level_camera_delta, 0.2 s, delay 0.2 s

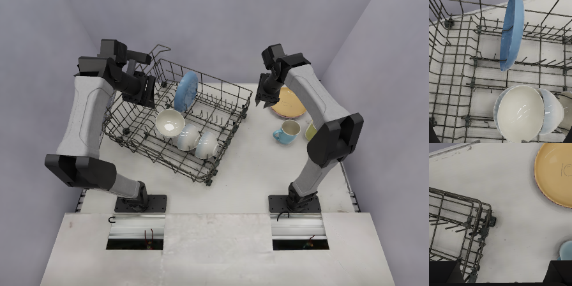R 184 647 533, -7 92 39, 97 16 -19, 29. L -242 575 476, 27 84 47, 93 -9 -37, 48. Camera 855, 0 87 49, 100 0 0

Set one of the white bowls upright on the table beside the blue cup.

R438484512518487503499 L479480497511477503502
